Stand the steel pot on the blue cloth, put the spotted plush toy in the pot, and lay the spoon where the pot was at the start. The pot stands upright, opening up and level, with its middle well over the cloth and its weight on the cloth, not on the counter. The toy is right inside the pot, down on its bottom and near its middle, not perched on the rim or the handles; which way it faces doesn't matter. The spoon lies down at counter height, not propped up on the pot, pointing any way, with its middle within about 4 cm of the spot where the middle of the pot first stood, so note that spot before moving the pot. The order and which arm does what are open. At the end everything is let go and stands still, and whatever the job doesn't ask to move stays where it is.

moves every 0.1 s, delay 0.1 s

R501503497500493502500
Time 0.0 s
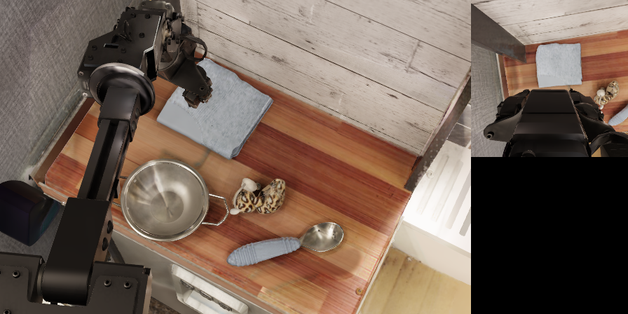C568 R488681349508597523419493559049

R503508494499486503500
R504512493500484505500
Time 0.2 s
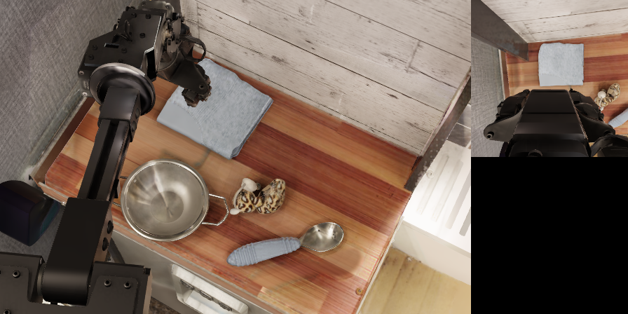C568 R488681349505597524415491552049

R507516490499484505500
R507516489498484505500
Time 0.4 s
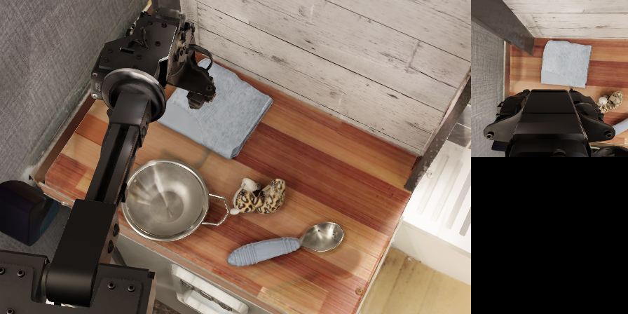C568 R488683348498597525409488540049

R506515489497484505500
R505512491497484505495
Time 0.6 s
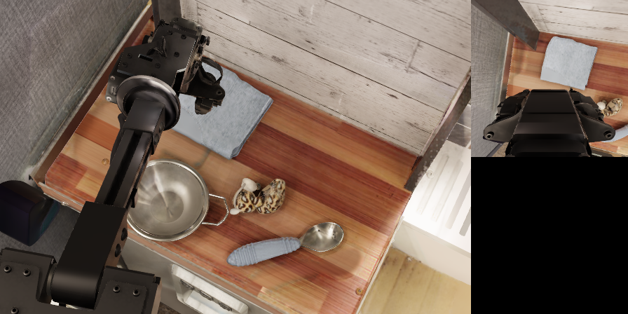C568 R489685347492597525405485527049

R506512492496484506495
R505513491495483506500
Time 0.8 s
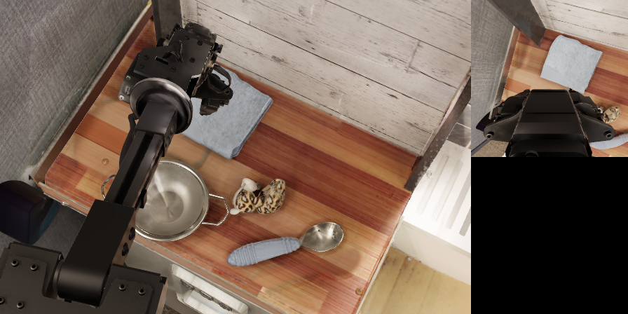C568 R489686346486596523403482515046

R506513491495484505500
R505512492495484505500
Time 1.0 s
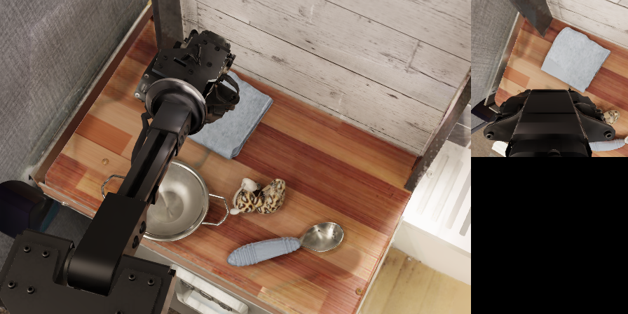C568 R490689344480596517402479503045

R505512491495483505500
R505512491495483504500
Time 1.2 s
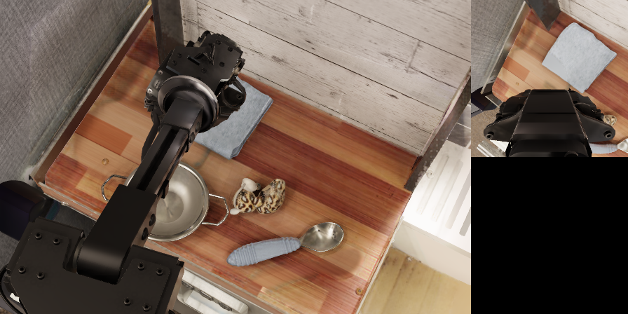C568 R491690343475596512403476491045

R505512492495483504500
R506512491494483504495
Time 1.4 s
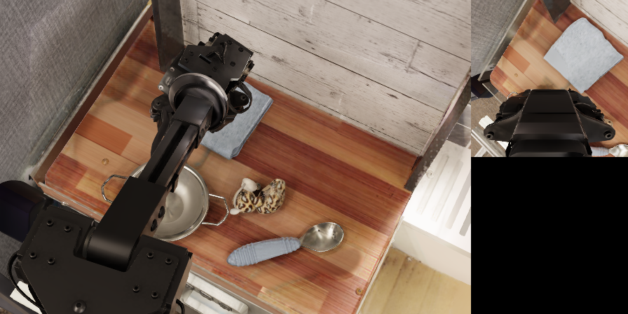C568 R491692341471596506406473479045

R506513490494483504495
R506512490494482504500
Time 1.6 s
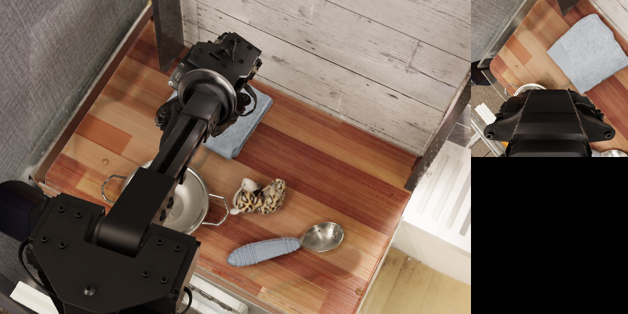C568 R492694340468595500410470468042

R505512491494483503500
R504509493495490501500
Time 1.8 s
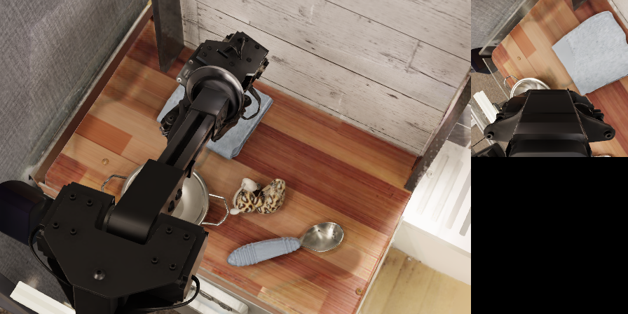C568 R492696339465593493416465458041

R503508493495490500500
R502508493495486501500
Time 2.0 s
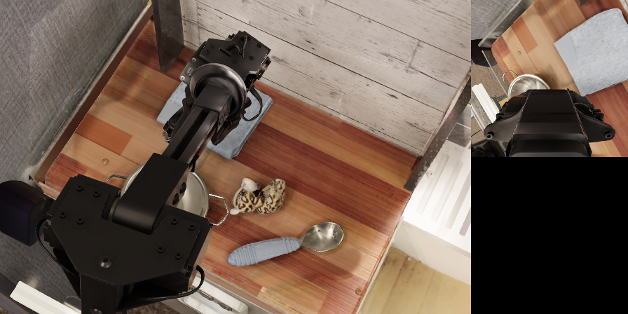C568 R493697338465593489419464454041

R501508493495487501500
R501509493495487501500
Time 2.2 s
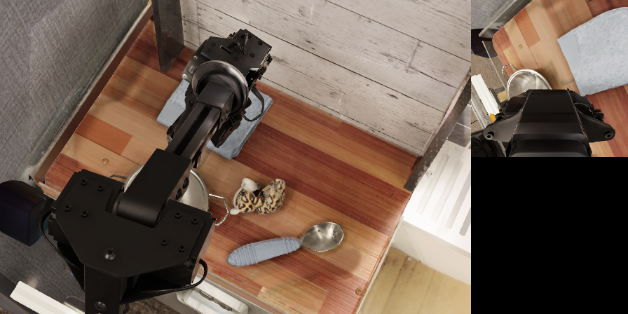C568 R493698337465592484423462448041

R502508493495486501500
R502507494495488500500
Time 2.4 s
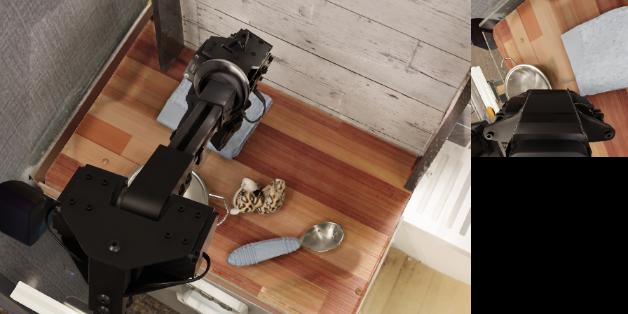C568 R494699336466592479428460443041

R502505495497494500500
R501503497498497500500
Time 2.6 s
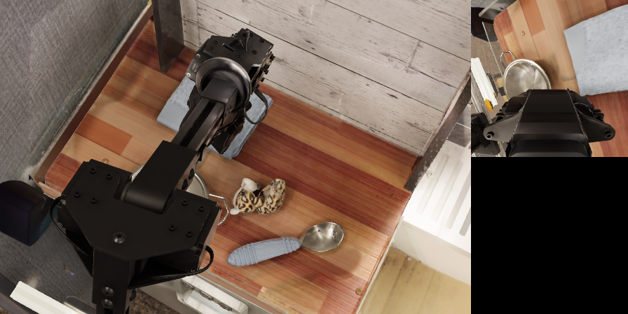C568 R494700336467591476431459440041

R500502497498497499500
R500502497498498499500
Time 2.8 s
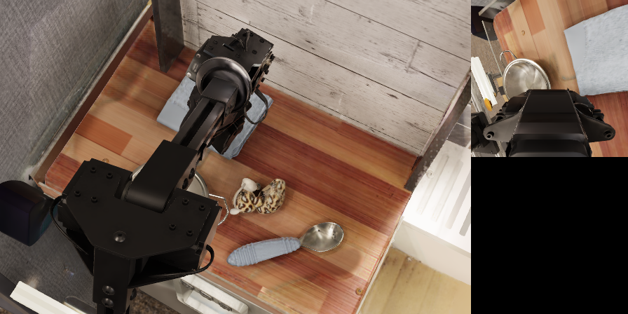C568 R494700336467591475432459440041

R500502497498498500500
R500502497498497500500
R500502498
hold
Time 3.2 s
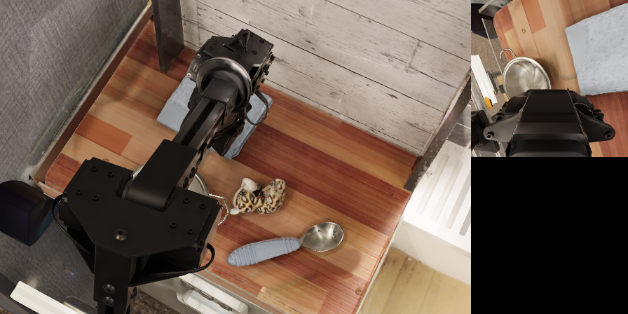C568 R495701335467591474432458439041

hold
hold
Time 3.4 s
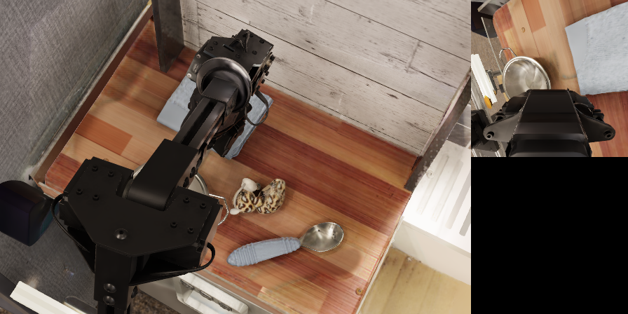C568 R495701335468591473433458439041

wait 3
R496510496
R492520492
R490524491
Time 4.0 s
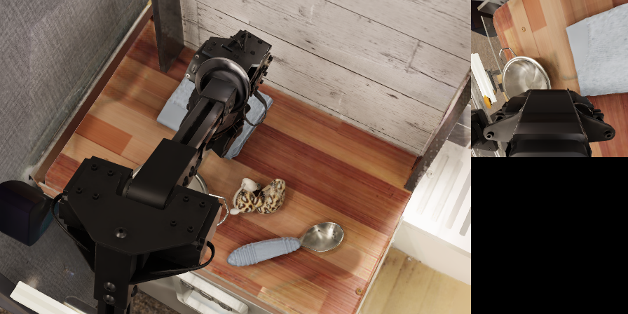C568 R494703335468591473433458438041

R489523490
R494514494500501500460
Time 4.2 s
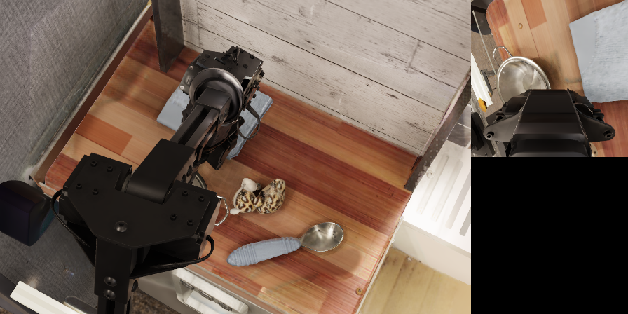C568 R493707333469591472433459438041

R497506497500501500460
R499502500501501500475
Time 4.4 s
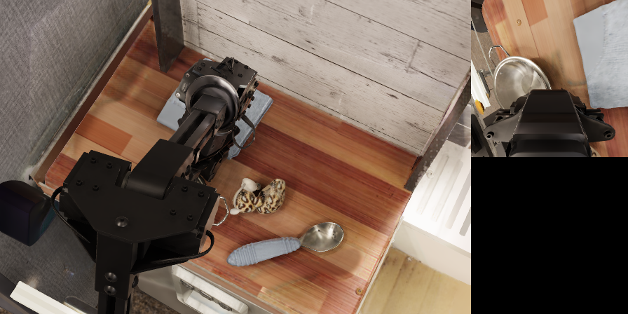C568 R492710332469591472433458438017

R499501500500501500494
R499501500501501500493
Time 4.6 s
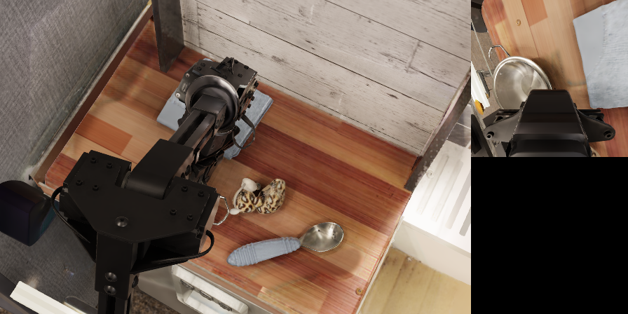C568 R492710332469591472433458438008

R498501500501501500493
R500489502
R502476503
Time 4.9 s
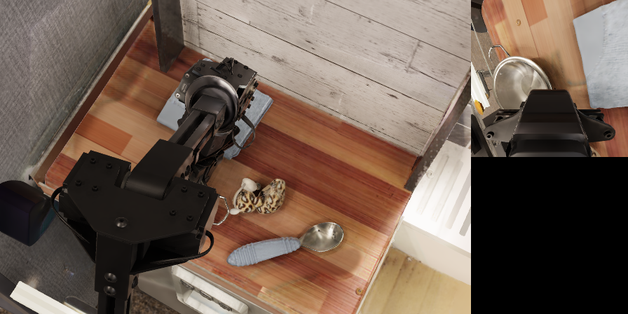C568 R492710332470591472433459438008

R502472502
R502470503
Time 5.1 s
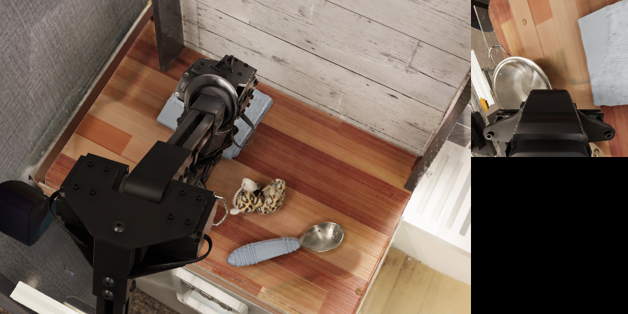C568 R491706331469590471434457438008

R502481502
R502492502
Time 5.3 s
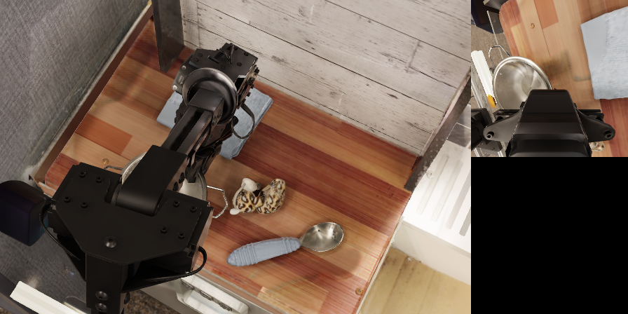C568 R491702332468590471434457438008

R501496501
R501496501
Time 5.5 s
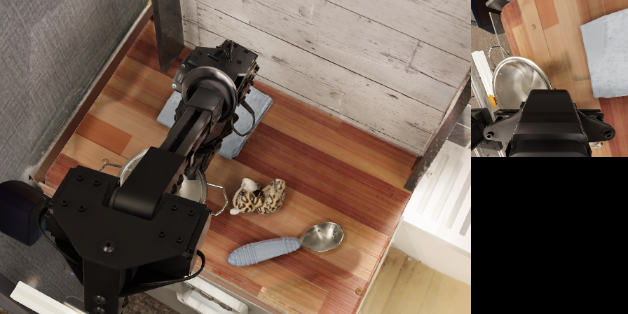C568 R491701332468591472434458438008

R501496501
R501496501
R501498501
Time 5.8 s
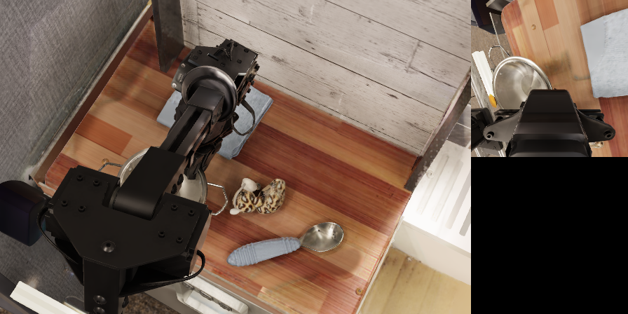C568 R491701332468591472434458438008

R501498500
hold
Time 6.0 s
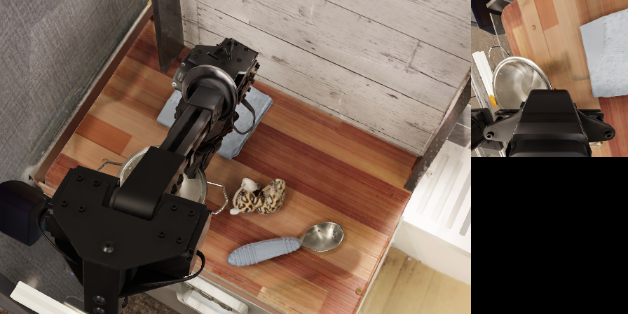C568 R491701332468591472434458438008

hold
hold
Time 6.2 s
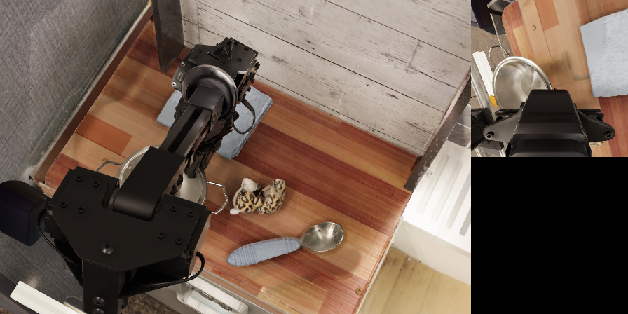C568 R491700332468591472434458438008

hold
R505502505500507500493
R508504509500515500493
R510504511500518500493
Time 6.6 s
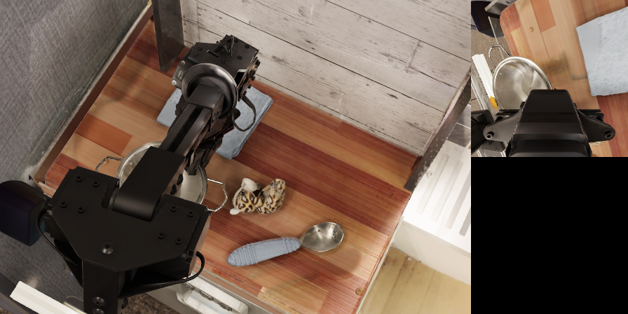C568 R492700333468591474430459441008

R511504512500520501493
R512503512500519501493
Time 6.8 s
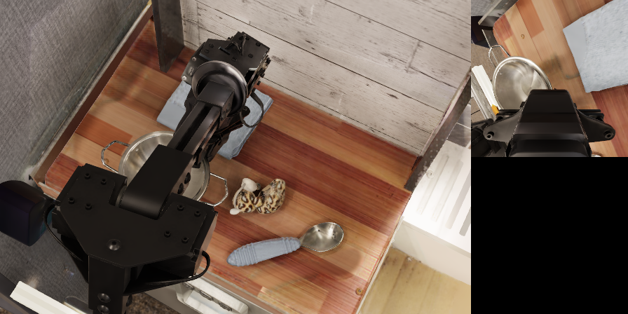C568 R494700335465591478423459451008

R512503512500519501493
R512503512501520501493
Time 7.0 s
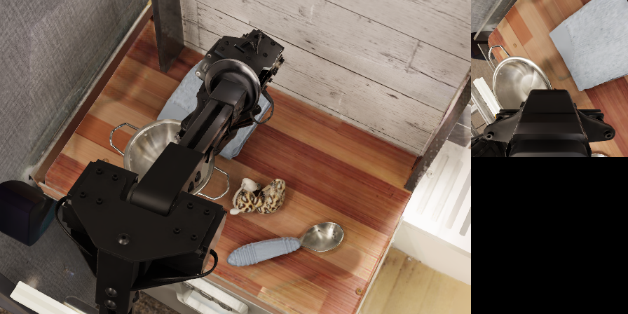C568 R495700338462591482418458462008

R512502512501520500493
R512502512501520500493
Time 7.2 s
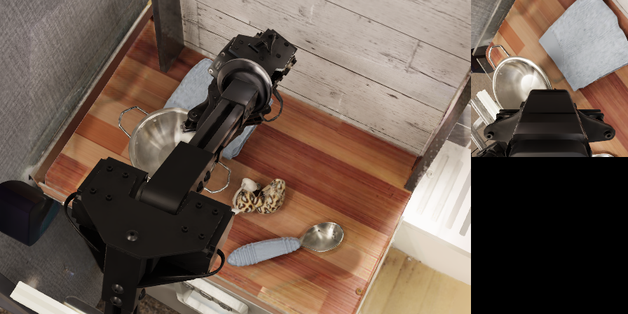C568 R497700340459590487413457474008

R512503512501520500493
R513503512501520500493
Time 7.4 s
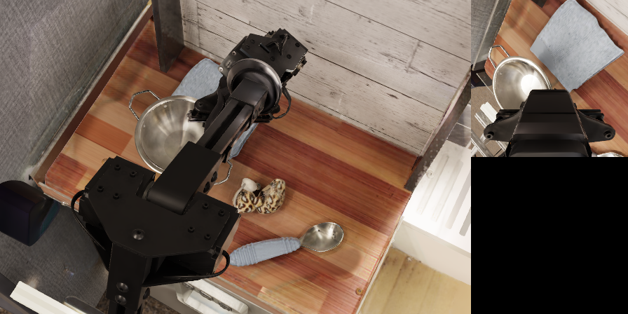C568 R499700342458591493411458486008

R513502512501519500493
R512503513501520500493
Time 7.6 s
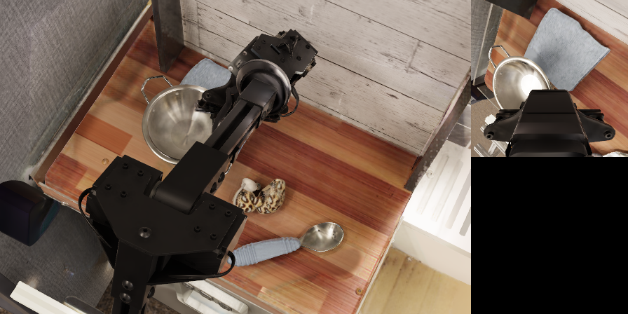C568 R501700344458591498409458498008

R512504513502520500493
R512509512501519500493
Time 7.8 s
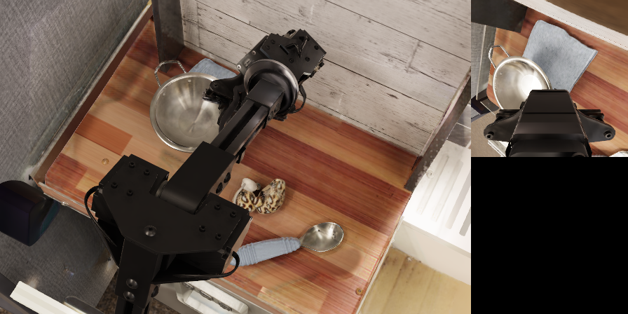C568 R503700347458591504410458510008

R511511510501517500493
R508510507501512500493
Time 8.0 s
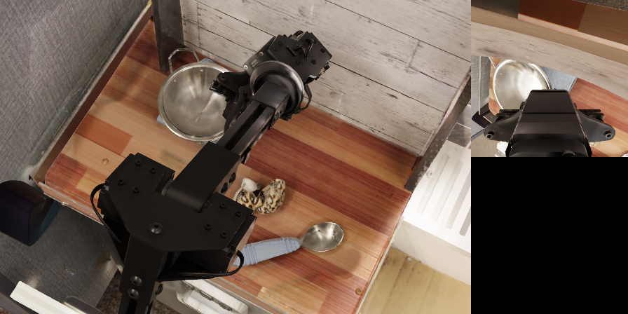C568 R505701349459591510412458521008

R505510503501506500493
R503511501501503500493
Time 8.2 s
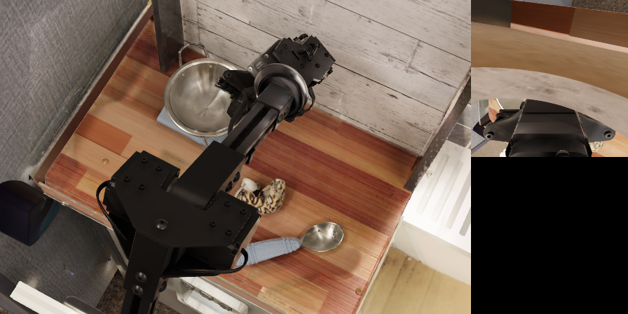C568 R506703351460591513413458527008

R502511499
R501511498
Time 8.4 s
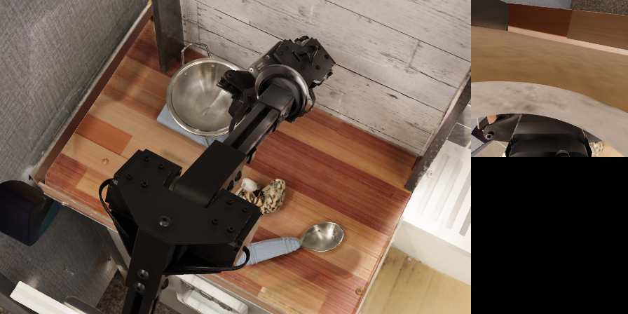C568 R506704351460591514413458527008

R501511498500503501493
R501512498
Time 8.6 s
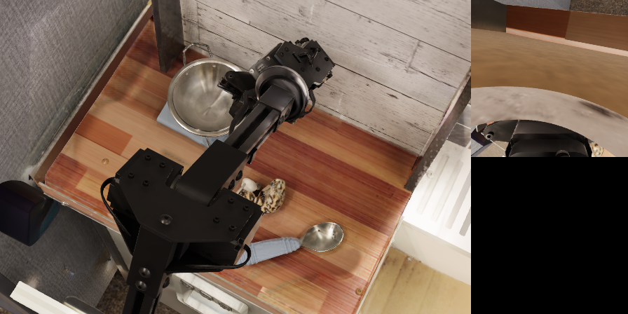C568 R506705351461591515414458528008

R501509498
R501507498500501500526
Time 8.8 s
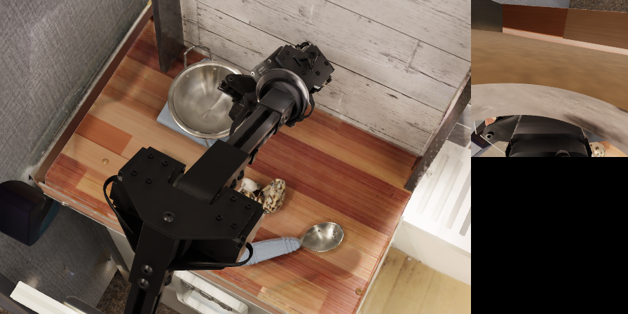C568 R506706351460591515414458530008

R501504499501501500526
R501504499501501500519
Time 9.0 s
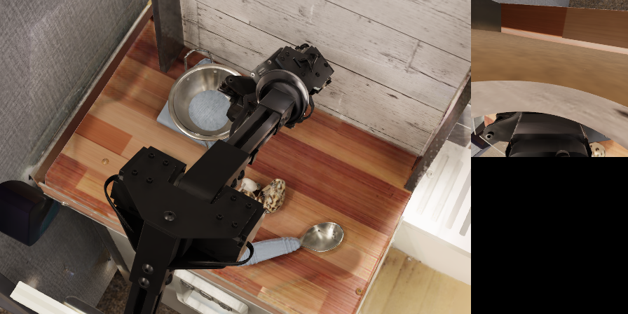C568 R506707351460591515414458530022

R501504499
R501504499
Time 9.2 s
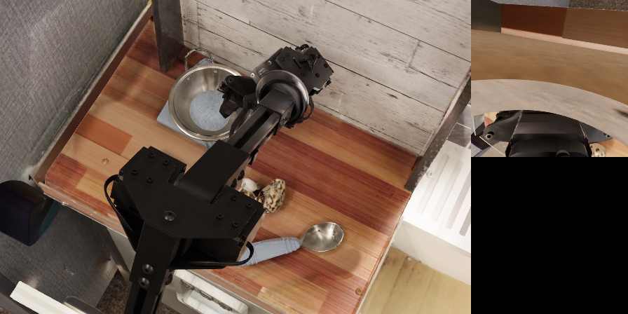C568 R506707351460591515414458530032

R501503499
R501502499
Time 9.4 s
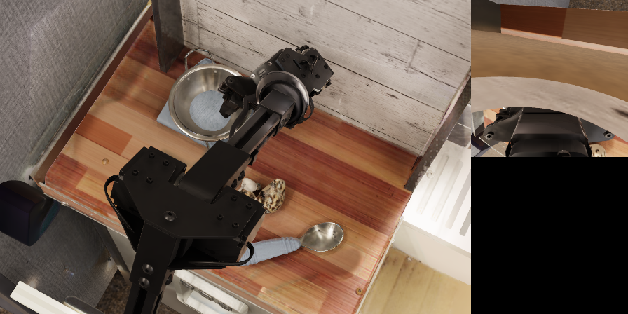C568 R506707351461591516415458530032

hold
hold
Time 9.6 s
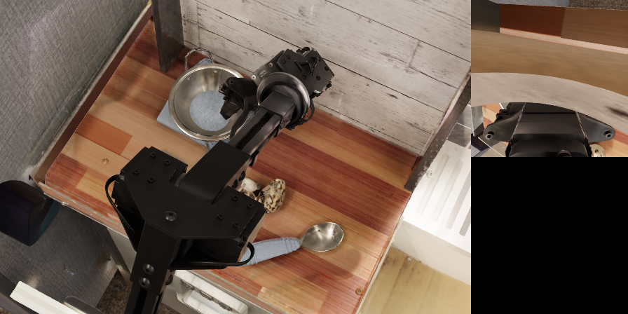C568 R506707351461590516415457530032

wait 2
R506487499
R512472498
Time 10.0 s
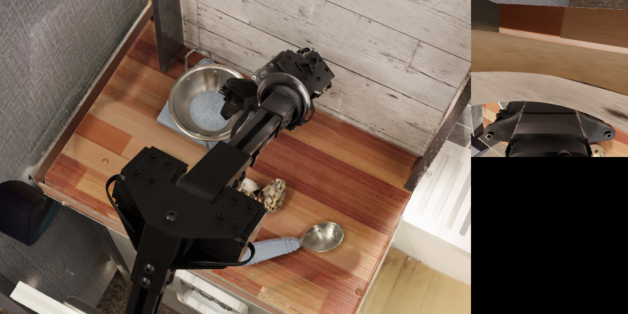C568 R506708351460590516415457530032

R513472493499505498500
R513475491499511495500
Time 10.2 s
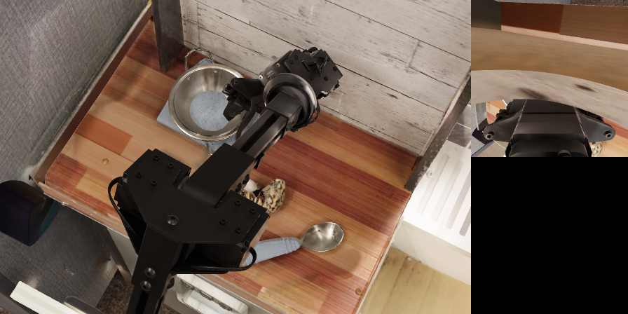C568 R508704350459590516416456532032

R508484487497514494500
R504492487497516494500
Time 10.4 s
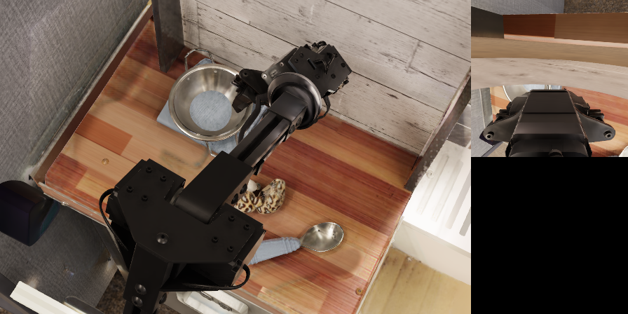C568 R510699348463591519418458540032

R500497488497516493505
R497498489496516493505
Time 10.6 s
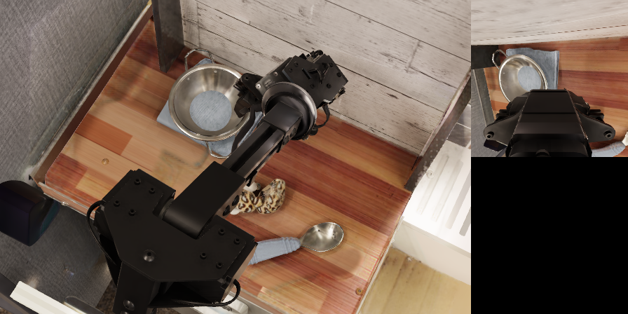C568 R511699346468592521423462551033

R496499490495516494505
R498500489495516494500
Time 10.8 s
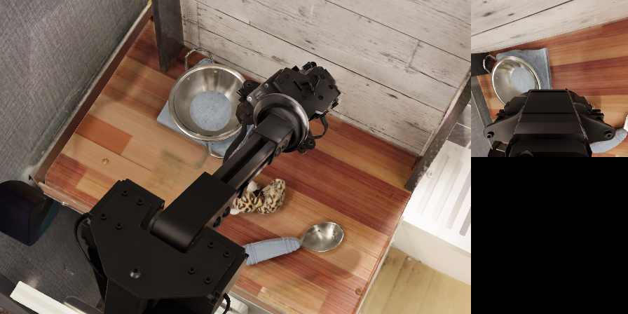C568 R511699343475594522430467563037

R497500489495515494500
R496499490496514495500
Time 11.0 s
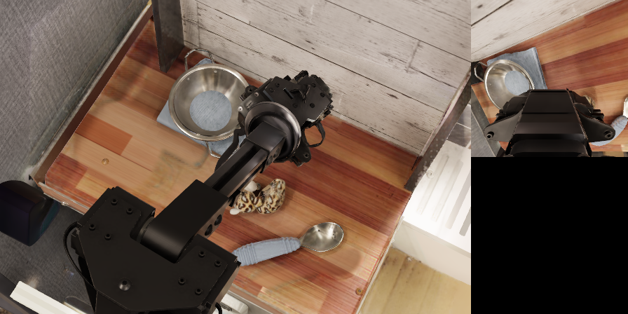C568 R512700341481596521438471573039

R496499490495514495500
R496500490494515495500
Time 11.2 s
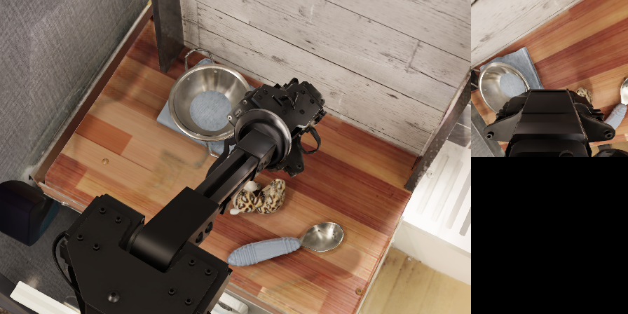C568 R512700338486597520447476581039

R496500491495514496506
R496500491495514496506
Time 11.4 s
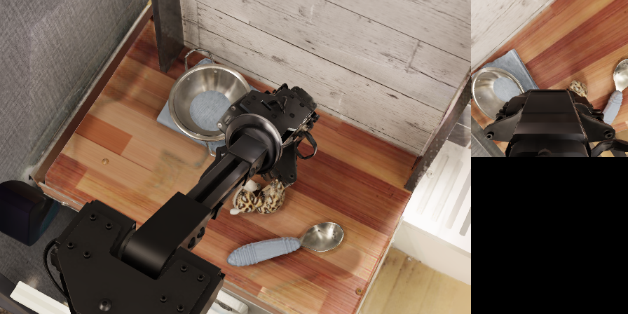C568 R511701336490598517458480589040

R497500490494515496505
R496500490494515497500
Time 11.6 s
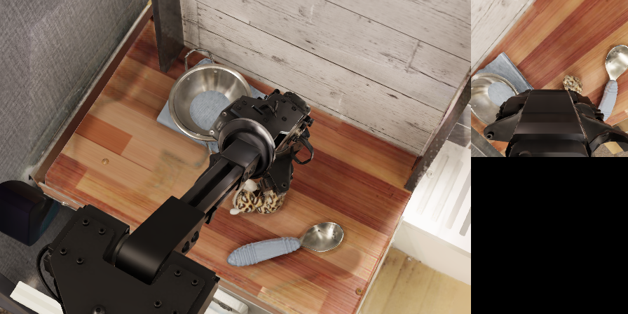C568 R511701334494599514469485594044

R496499495497507498500
R497499495497505498500
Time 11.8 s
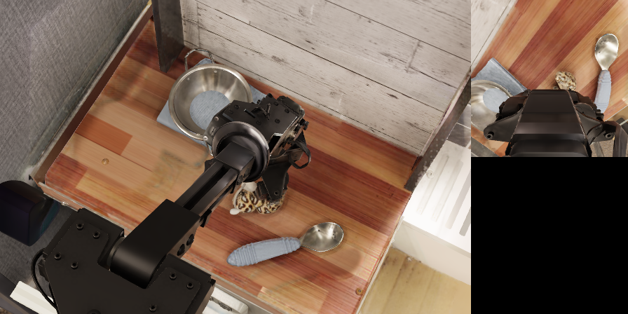C568 R511702332496599511479489597046

R497499494496508498500
R496500493496508498500
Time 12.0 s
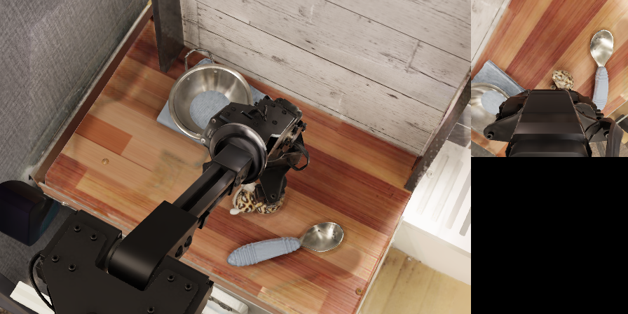C568 R511702331497600509485490598046

R497499495497504498500
R498499495497505499500
